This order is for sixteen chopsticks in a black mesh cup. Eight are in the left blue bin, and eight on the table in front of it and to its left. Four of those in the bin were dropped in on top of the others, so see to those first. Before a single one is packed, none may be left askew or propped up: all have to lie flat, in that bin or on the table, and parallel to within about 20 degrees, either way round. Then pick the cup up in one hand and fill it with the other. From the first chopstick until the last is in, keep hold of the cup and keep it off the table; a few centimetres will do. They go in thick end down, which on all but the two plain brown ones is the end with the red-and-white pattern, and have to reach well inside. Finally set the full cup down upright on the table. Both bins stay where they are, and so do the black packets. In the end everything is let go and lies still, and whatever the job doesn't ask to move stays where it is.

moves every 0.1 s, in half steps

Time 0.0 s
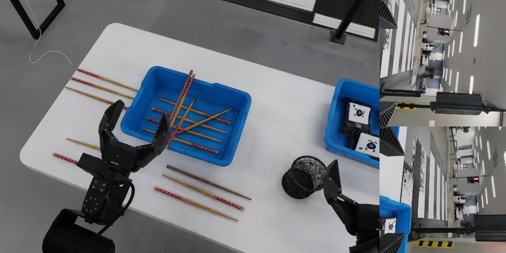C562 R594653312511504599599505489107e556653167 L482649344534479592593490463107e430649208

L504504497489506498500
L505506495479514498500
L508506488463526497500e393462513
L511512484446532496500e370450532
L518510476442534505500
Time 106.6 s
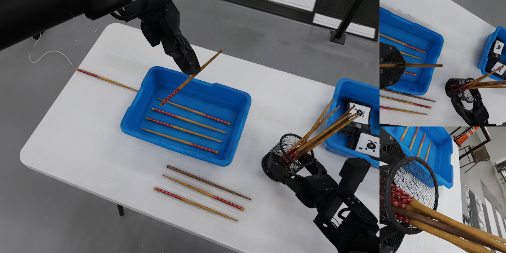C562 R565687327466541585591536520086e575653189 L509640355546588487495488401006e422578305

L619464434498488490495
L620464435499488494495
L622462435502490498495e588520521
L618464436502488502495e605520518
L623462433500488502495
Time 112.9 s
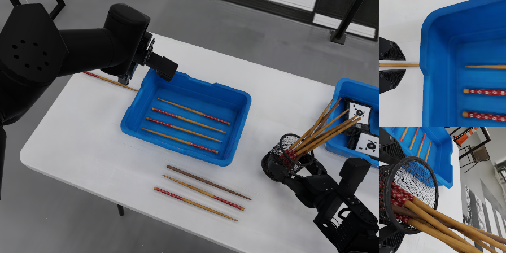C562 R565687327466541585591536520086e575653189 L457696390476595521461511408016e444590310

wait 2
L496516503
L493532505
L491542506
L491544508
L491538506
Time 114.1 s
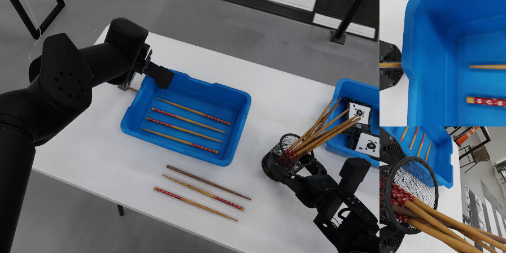C562 R565687327466541585591536520086e575653189 L454708392475594521461511408007e450602307

L502502500500500500491
hold
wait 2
L500478500
L498456500500498498497
L492406510
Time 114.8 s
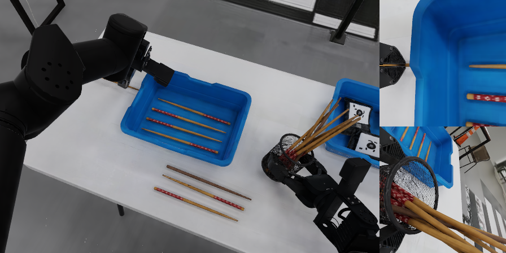C562 R565687327466541585591536520086e575653189 L454704391476595521462510408005e448598308

L488374511501498496497
L491356514501498494496
L490354512501498494497
L529372494500494490496
L564392473499490484497e465444489
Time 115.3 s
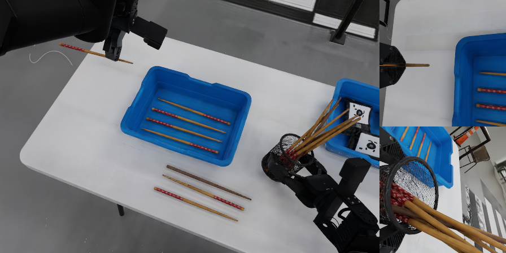C562 R565687327466541585591536520086e575653189 L455670390480596518467510406005e434575308

L601424455496490478497e480466492
L616442448497488474496
L623452443495490476497
L619452444495490476496
L620452446495488476496
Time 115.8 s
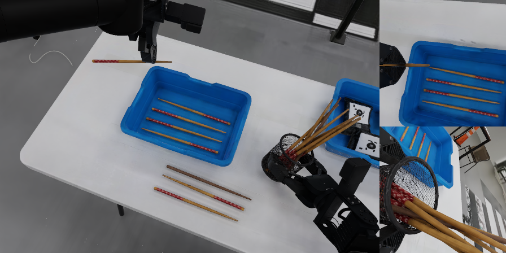C562 R565687327466541585591536520086e575653189 L484657376499599511481511402005e434568308

L619450444496488478497
L621450443496490478496
L621450443495490476496e525508505
L619454444495488476497e528516507
L622460437493488477497
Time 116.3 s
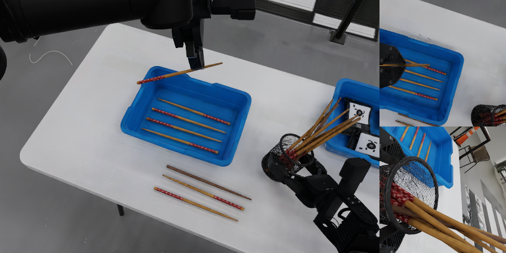C562 R565687327466541585591536520086e575653189 L514646361518598508495509400005e441568309

L620456437495490476497
L619454440495490476497
L618456438493488477497
L621456439493488477496
L619456440491488477497
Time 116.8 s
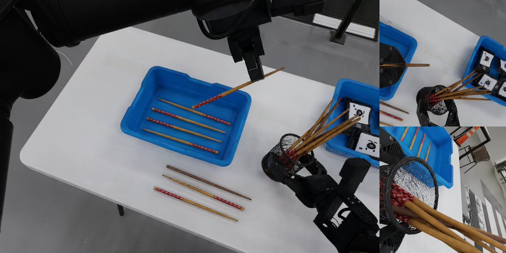C562 R565687327466541585591536520086e575653189 L545635346537593507508504400005e455573310

L616456438491488477497
L618458438491488475497
L618458438491488475497e567524487
L623476451491486473497e560520486
L626490475493484473497
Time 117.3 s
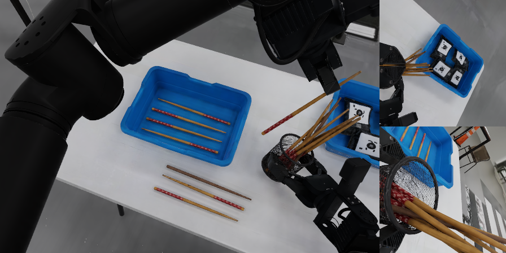C562 R565687327466541585591536520086e575653189 L573625333554584508519497402004e471580307

L607522497491486477497
L591540517492488479497
L553540522493492487497
L529534513495496495497e509500496
L512514510e502490500
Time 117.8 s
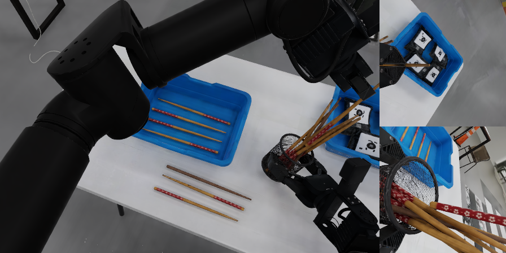C562 R565687327466541585591536520086e575653189 L594632335567574508526486405004e479587304

L500504508
L498496502
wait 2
L491518498
L482540491
L471570485
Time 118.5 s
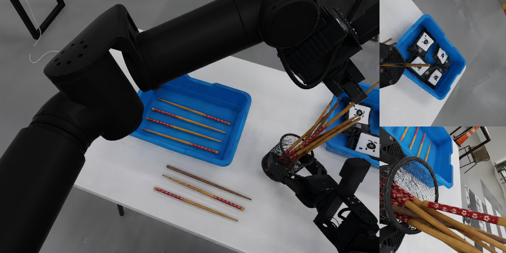C562 R565687327466541585591536520086e575653189 L592637335567574509527487404004e476590305

L467582480
L467584478
L469580480
L477556486
L484538491
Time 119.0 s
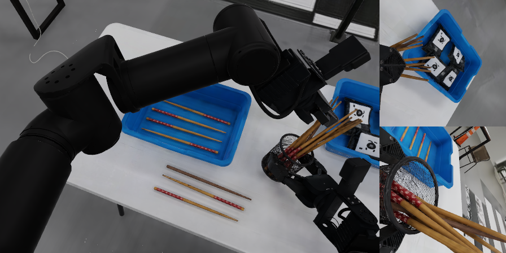C562 R565687327466541585591536520086e575653189 L585654331566574508527487405000e467602305

L495516495500500500517
L495510497500500500517
L498504498500500500514
L498504500500500500505
hold
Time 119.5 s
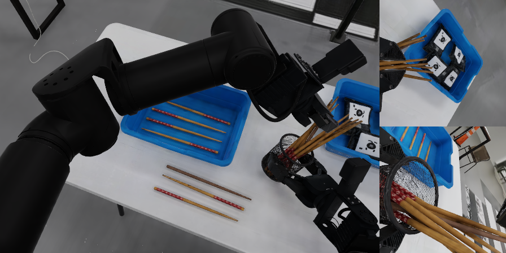C562 R565687327466541585591536520086e575653189 L584655331567574508527487405016e466603305

hold
hold
hold
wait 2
L485486497500502502500
L470472494
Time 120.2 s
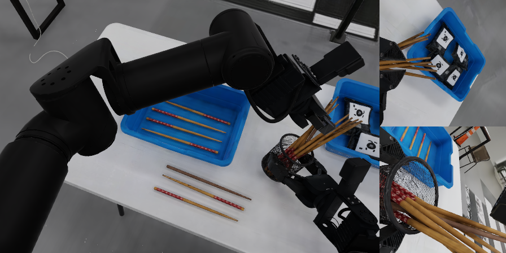C562 R565687327466541585591536520086e575653189 L582655329566575507526487404017e464603306

L434478485504510509500
L404496470507520515500
L399526463507524517500
L402550456508524519500
L401560452507524523500
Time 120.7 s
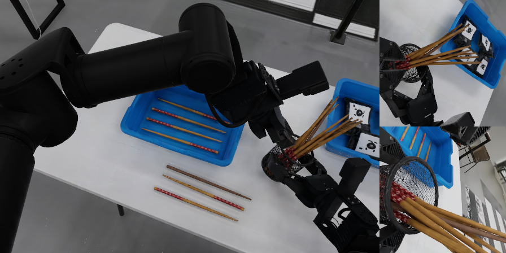C562 R565687327466541585591536520086e575653189 L558660320555584501509494401017e449600308

L398562451507524523500
L401562452506526521500
L401560452506526521500
L399560453506524521500
L399560453506526521500
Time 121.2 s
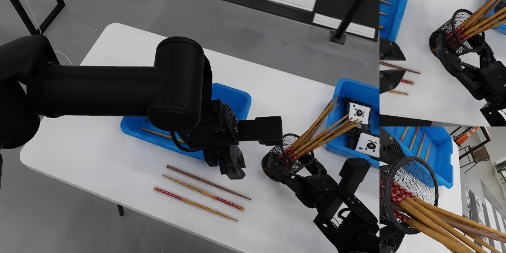C562 R565687327466541585591536520086e575653189 L532677308537593495487500401017e436599307

L399560453506526521500e456480494
L399558453506524521500
L417560463506524519500
L435564468506522519500
L466550480505516513500
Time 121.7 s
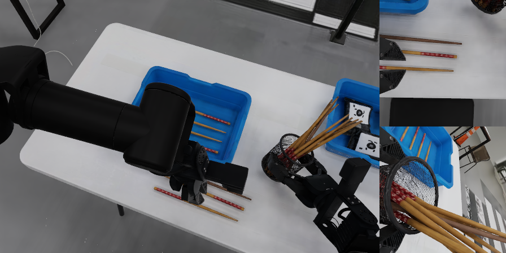C562 R565687327466541585591536520086e575653189 L511693298519598494467501406017e430598306

L490536490502512510500
L502516502501504504500
L501504504
L501498504
L501498504
L501498504
L501498504
L503498504
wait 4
L504516499
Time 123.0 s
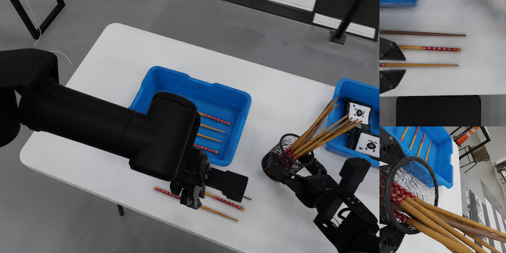C562 R565687327466541585591536520086e575653189 L511696298516598494464500407017e432599306

L506532499
L502546491
L502550489
L502542489
L500534492
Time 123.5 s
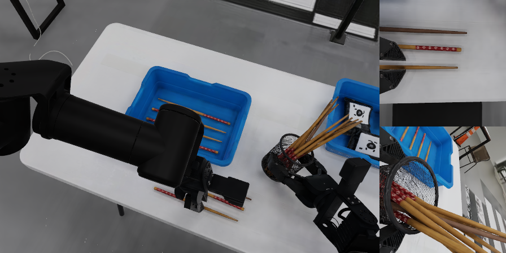C562 R565687327466541585591536520086e575653189 L513705298517598494464501407017e435603306

L501522494
L499516494
L499510494500502500484
L497506495500502500484
L497504495500500500491
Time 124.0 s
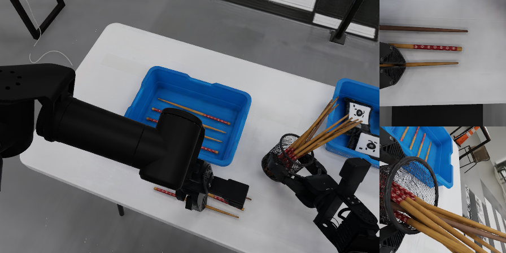C562 R565687327466541585591536520086e575653189 L513708298517598495464501407006e436604305

L499504494498500500495
L496504493498500500495
L497504495498500500495
L497502495
L499502494
L497504495
L497502496
L499480496
L499458496
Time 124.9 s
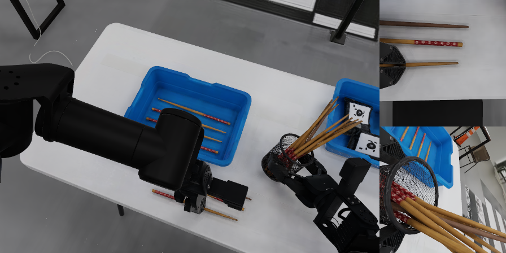C562 R565687327466541585591536520086e575653189 L512706296516599493464499407006e435603306

L505406507503498495495
L508372509503498493495
L520356517504496489495
L524356518502494487495
L554372534501486473495
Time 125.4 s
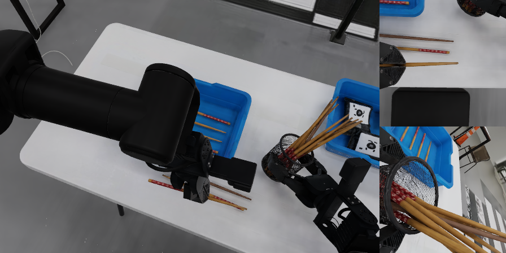C562 R565687327466541585591536520086e575653189 L513679296520598492467499406006e430593307

L583386547498478462495
L596400552495474456495e474486493
L602408553495472454495e480496494
L599412556495470456495
L600412554493470454495
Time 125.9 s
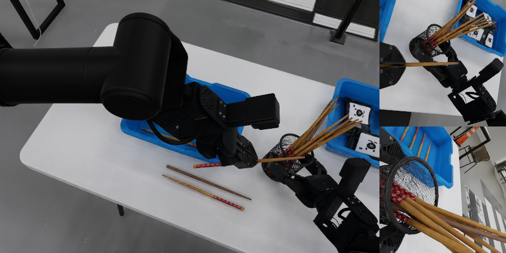C562 R565687327466541585591536520086e575653189 L538653307557582497490503401006e425591305

L598414550493470454495
L598414550493472454495
L602422549493474454495
L604432551493472456495
L608478552493476463495
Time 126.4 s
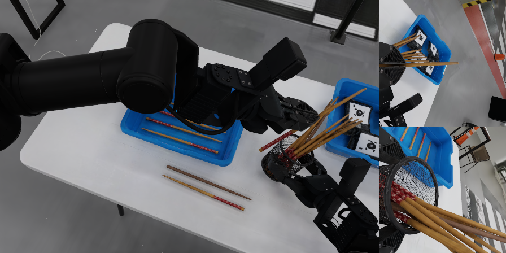C562 R565687327466541585591536520086e575653189 L568631322586549514518495402006e430601305

L613520555492482469495e578582491
L595554546492486481495e577576485
L579560539495490485495
L551542531498494490495
L530534517497496496495
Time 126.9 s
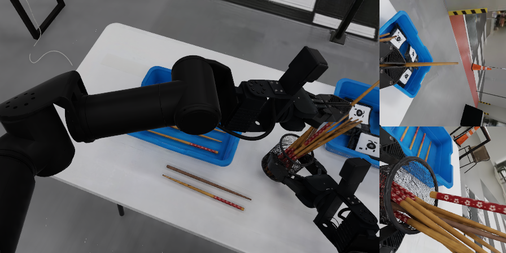C562 R565687327466541585591536520086e575653189 L588641332591535521526487404006e446616302

L514508511
L505502503
hold
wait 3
L493518495
L484540489
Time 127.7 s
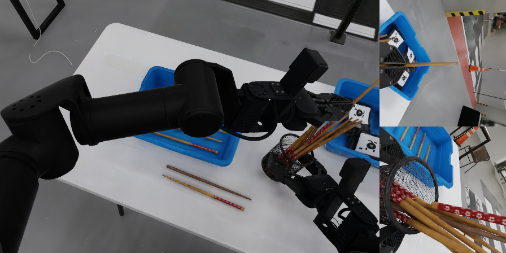C562 R565687327466541585591536520086e575653189 L588644333592534522527488405006e447618301

L470572482500502502495
L465584476
L465586476501502504495
L469582476
L476554484
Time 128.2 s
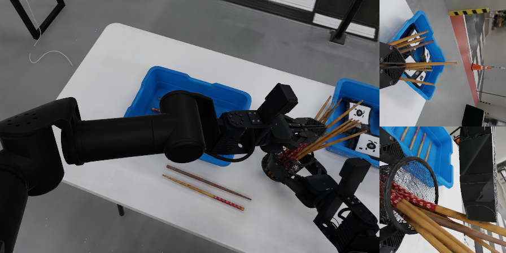C562 R565687327466541585591536520086e575653189 L582660329592534521526490404006e440624297

L482538491
L493516497500500500514
L498510498500500500512e498510492
L498504498500500500509
hold
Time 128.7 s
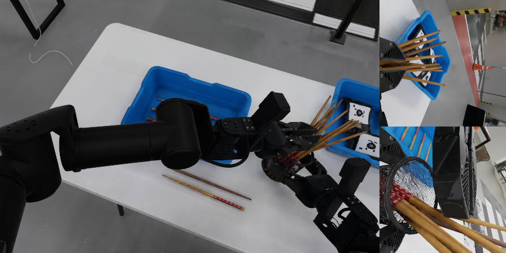C562 R565687327466541585591536520086e575653189 L579665327591535520526489404016e439626295

hold
hold
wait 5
L479494496498498500500
L458484492494494501500
L422482485480480504500
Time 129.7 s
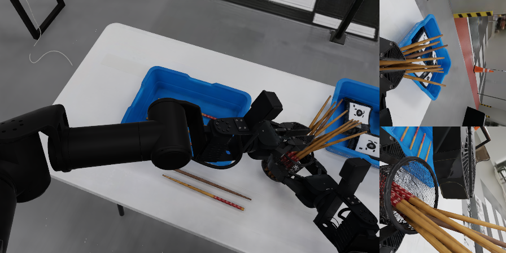C562 R565687327466541585591536520086e575653189 L573663326590537523531485406016e433625294

L400480477468468504500
L409496475458460504500
L428510478452454505500
L436518478450454506500
L435516480450452506500
